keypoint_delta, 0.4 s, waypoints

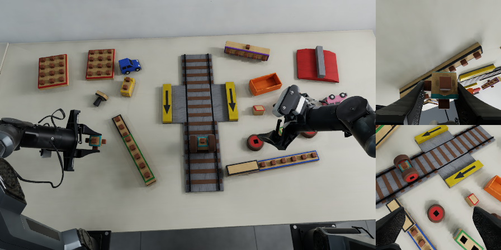R 218 670 331, -53 78 33, 51 -1 86, 100. L -272 747 303, 61 76 21, 6 -31 95, 42. Camera 827, 0 90 43, 100 0 0

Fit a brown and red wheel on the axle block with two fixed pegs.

R593486452521520538580522489 L543471543495515465484498555
